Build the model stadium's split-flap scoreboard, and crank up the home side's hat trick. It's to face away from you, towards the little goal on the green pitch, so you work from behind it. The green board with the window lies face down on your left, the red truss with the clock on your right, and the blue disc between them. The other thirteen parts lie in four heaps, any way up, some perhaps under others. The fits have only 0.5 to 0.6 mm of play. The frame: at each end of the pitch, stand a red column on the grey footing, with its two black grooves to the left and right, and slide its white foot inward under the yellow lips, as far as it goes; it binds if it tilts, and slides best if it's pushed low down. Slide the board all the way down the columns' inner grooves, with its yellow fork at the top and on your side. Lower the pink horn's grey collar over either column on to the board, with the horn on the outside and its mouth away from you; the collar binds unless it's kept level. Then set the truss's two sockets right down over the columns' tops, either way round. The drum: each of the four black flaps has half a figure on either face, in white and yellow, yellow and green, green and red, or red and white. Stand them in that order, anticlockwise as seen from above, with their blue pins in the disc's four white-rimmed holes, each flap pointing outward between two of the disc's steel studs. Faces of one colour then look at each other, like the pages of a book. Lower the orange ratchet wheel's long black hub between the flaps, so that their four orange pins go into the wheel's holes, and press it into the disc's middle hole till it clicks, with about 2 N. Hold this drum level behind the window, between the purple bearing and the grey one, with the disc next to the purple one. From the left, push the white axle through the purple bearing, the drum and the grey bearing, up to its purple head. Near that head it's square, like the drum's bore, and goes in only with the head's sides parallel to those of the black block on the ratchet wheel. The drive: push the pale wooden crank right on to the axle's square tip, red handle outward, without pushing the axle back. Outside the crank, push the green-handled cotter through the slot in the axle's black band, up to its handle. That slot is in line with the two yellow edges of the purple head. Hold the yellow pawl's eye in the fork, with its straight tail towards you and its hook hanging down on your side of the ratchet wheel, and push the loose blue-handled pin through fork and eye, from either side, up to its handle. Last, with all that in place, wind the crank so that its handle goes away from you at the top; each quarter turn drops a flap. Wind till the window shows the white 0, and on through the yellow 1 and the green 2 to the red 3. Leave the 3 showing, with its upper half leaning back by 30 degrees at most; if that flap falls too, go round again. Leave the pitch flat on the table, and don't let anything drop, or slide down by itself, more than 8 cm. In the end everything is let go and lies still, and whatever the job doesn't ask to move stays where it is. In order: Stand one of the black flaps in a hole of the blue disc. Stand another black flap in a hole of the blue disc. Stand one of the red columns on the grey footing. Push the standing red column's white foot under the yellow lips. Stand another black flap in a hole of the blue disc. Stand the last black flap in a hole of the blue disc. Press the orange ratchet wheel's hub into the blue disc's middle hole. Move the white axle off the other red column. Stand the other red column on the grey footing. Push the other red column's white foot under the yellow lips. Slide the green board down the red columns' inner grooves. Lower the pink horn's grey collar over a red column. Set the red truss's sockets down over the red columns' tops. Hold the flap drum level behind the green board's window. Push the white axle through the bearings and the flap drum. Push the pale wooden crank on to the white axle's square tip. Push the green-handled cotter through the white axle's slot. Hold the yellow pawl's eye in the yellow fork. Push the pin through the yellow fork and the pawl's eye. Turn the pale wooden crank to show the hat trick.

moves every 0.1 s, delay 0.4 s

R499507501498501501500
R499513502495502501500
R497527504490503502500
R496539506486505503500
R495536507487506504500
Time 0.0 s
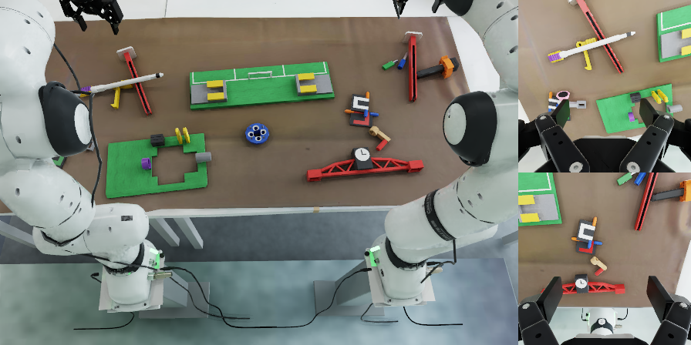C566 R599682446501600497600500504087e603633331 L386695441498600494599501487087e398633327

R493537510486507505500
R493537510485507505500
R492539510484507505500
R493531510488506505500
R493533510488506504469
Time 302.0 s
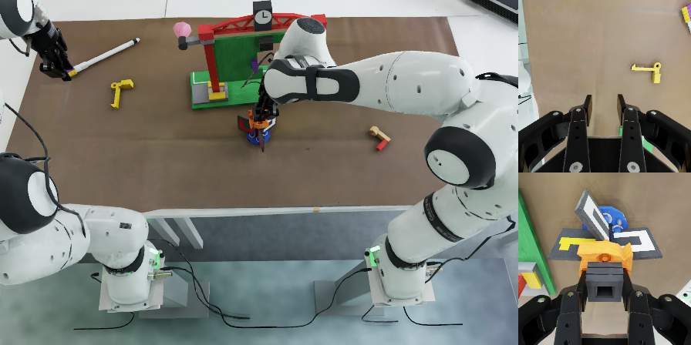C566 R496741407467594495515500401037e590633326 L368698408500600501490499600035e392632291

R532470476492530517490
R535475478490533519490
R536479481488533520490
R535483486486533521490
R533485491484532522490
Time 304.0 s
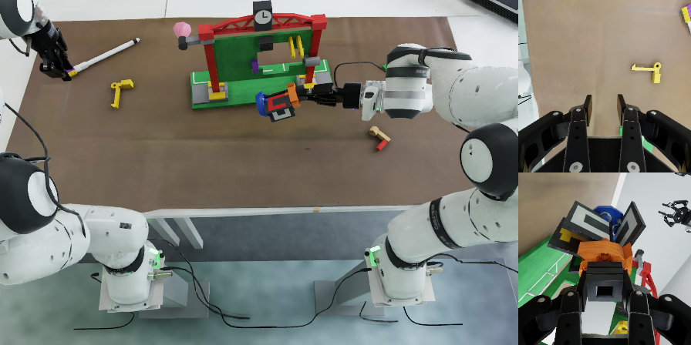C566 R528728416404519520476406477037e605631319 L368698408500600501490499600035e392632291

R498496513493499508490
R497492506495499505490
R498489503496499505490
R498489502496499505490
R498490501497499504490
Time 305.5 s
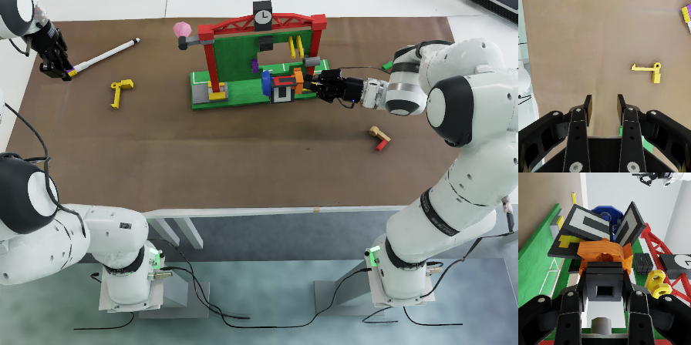C566 R531732430402501522500400501037e599637342 L368698408500600501490499600035e392632291

hold
hold
hold
hold
R500500502
R500500505
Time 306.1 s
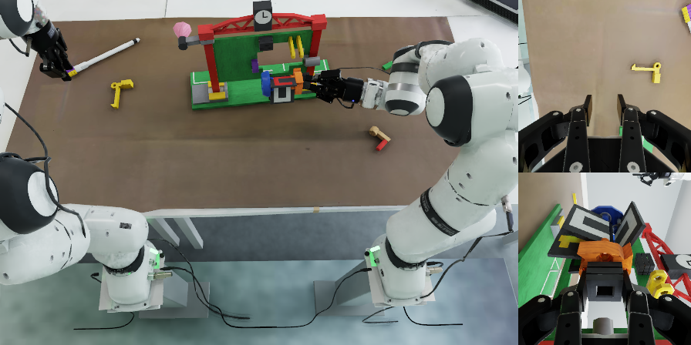C566 R531733431402501522499400501037e599637343 L368698408500600501490499600035e392632291

R500500509
R499501512
R499501513
R499501512
R498501512
R498501511
R497500510
R497500508
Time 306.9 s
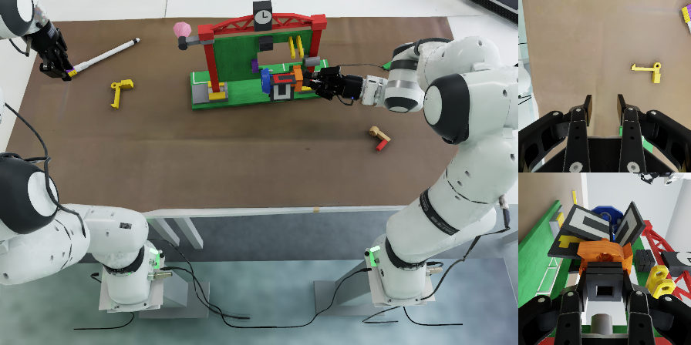C566 R531732434402501521499400500037e599638345 L368698408500600501490499600035e392632291

R498500506
R498500503
R499500502
hold
hold
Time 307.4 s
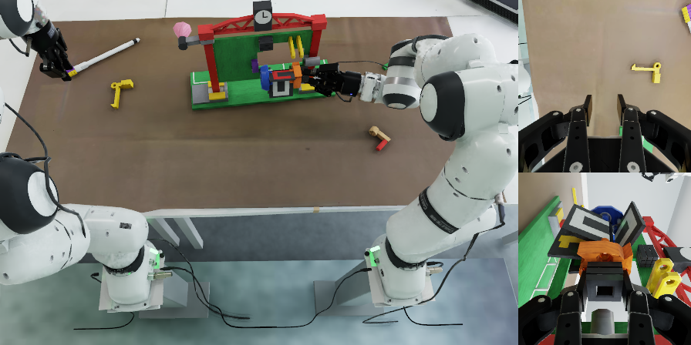C566 R530733437402501521499400500037e598639347 L368698408500600501490499600035e392632291

hold
hold
hold
hold
hold
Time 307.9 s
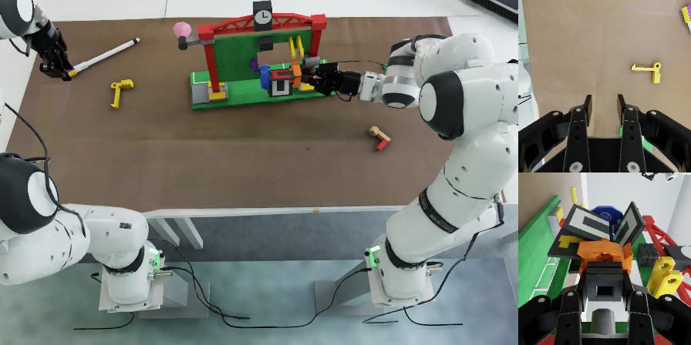C566 R530733437402501521499400501037e598639347 L368698408500600501490499600035e392632291

hold
R499500501499501499490
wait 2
R499501502
R500501504
R499501507
R499501509
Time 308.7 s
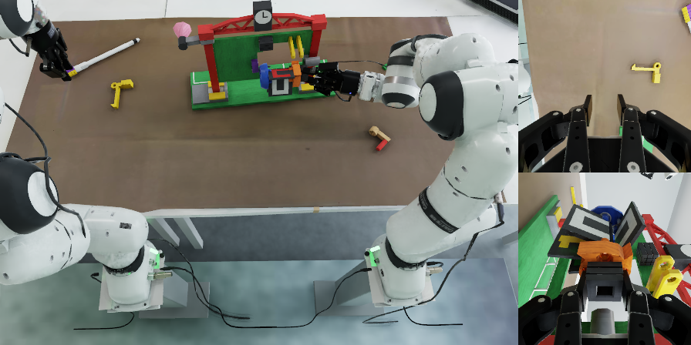C566 R530733438402500522500400502037e598639347 L368698408500600501490499600035e392632291

R499501510
R499503511
R499504511
R499504511
R499504512
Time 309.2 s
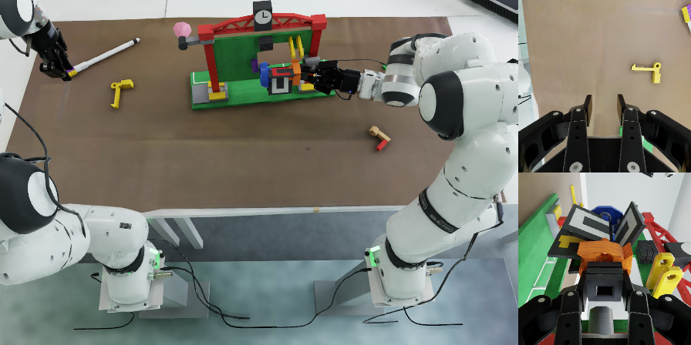C566 R530732439402501522500400502037e598639348 L368698408500600501490499600035e392632291

R498504512
R499503513
R499503512
R499503512
R499504511
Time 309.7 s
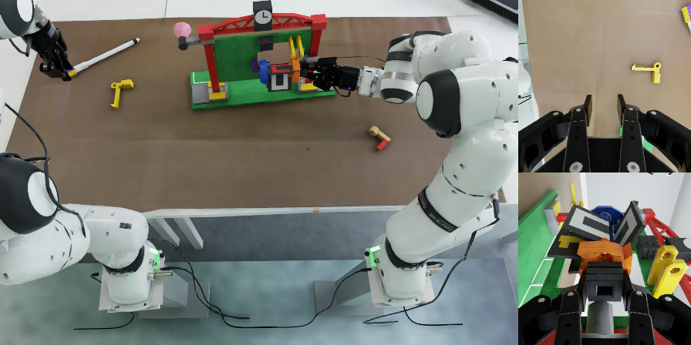C566 R529732442402501522500400502037e597640349 L368698408500600501490499600035e392632291

R499504511500499499490
R499504510
R499503509500498500490
R499503507
R499503504
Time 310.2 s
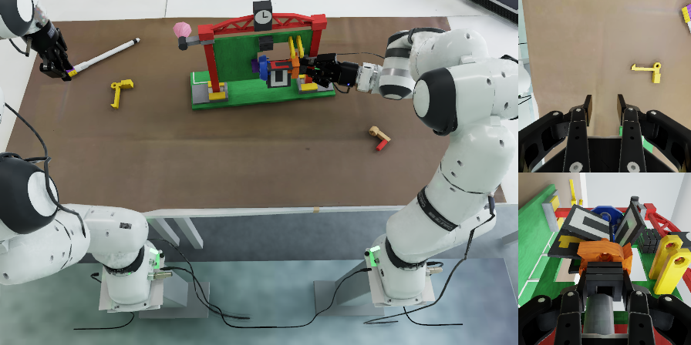C566 R529732446402501522500400502037e597641352 L368698408500600501490499600035e392632291

R500502502
hold
hold
hold
R501501498
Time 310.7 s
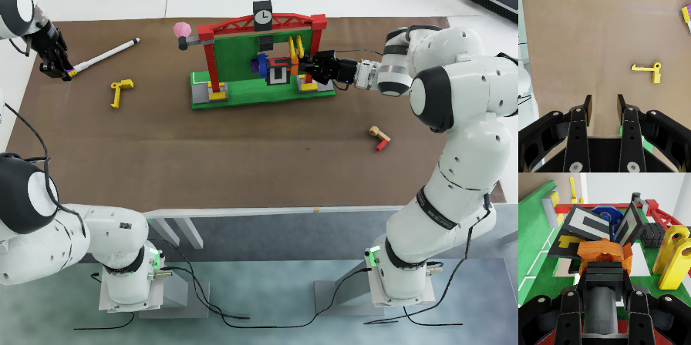C566 R528733449402501522499400502037e596643354 L368698408500600501490499600035e392632291

R501501498
R501501498
R501501498
R501501498
R500501498
R500500498
R500500498
hold
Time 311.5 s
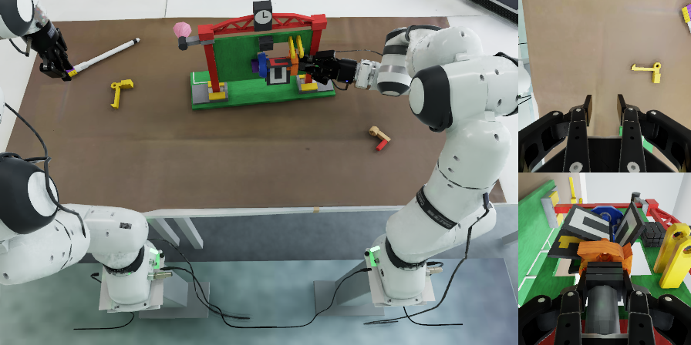C566 R528733449402500521500400502037e596643354 L368698408500600501490499600035e392632291

hold
hold
hold
hold
L496505505501499498500
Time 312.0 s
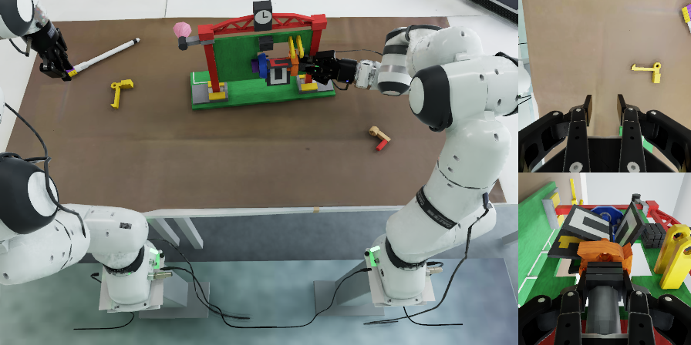C566 R528733449402501520500400502037e596643355 L368698408500600501490499600035e392632291

L492510509502498497500
L483522520505496492508
L477533529507494488508
L470546541508491482513
L463555549509489479505
L457561556509488478509
L454563559508488478500
L452563562507488479507
